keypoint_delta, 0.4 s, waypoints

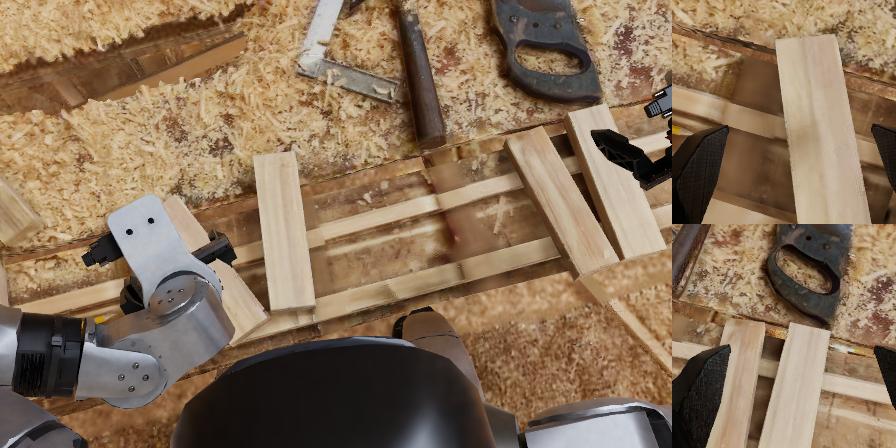R 289 613 209, -33 74 58, 89 3 46, 81. L -163 666 81, -29 87 40, 86 5 51, 81. Camera 738, 0 99 17, 100 0 0

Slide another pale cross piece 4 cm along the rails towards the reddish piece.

R500500500496500497504501502 L517503513484500504491499477
